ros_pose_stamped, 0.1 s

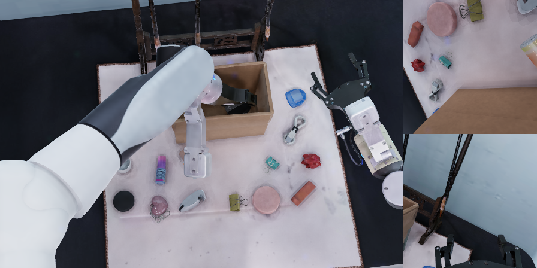R 604 -225 147, 95 31 -3, 30 -88 38, 69. L 574 -40 86, 18 -45 -88, 19 89 -41, 49. Camera 170 48 999, 35 -1 -94, -4 -100 0
right_pose: {position: {x: 0.6040, y: -0.2246, z: 0.1469}, orientation: {x: 0.673, y: 0.248, z: 0.697, w: 0.028}}
right_gripper: {position: 0.0694}
left_pose: {position: {x: 0.5736, y: -0.0399, z: 0.0862}, orientation: {x: 0.075, y: 0.966, z: -0.222, w: 0.112}}
left_gripper: {position: 0.0494}

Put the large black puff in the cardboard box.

left_pose: {position: {x: 0.5747, y: -0.0402, z: 0.0700}, orientation: {x: 0.072, y: 0.965, z: -0.226, w: 0.114}}
left_gripper: {position: 0.0063}
